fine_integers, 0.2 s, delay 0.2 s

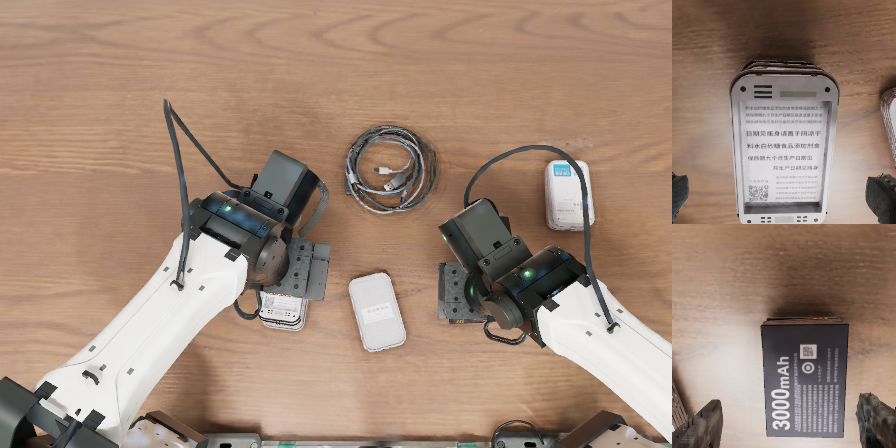R 215 -124 69, 22 7 -97, 1 -100 -7, 64. L 230 127 106, 11 -6 -99, -15 -99 4, 81. Camera 26 38 890, 33 2 -95, 0 -100 -2
21459,-12419,6866,-30564,2,-3431,6396,22961,12669,10566,30753,-2287,1751,8061

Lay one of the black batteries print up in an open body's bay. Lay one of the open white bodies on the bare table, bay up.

21390,-12339,6717,-30562,-11,-3416,6350,23248,12546,10745,30728,-2231,1918,8014
